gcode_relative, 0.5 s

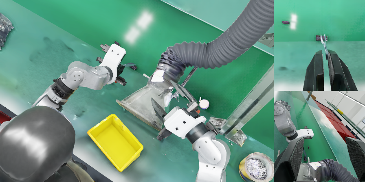R 291 -102 344, 37 93 -2, 79 -30 53, 56. L 409 107 103, 73 2 -68, 1 -100 -1, 5. Camera 14 -213 964, 36 24 -90, 55 -83 0

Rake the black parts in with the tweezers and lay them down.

T1 G91 G1 X0.0 Y0.0 Z0.0 A0.0 B0.0 C0.0 S55.8
T2 G91 G1 X23.7 Y24.7 Z1.2 A-0.1 B-0.9 C1.0 S0.0
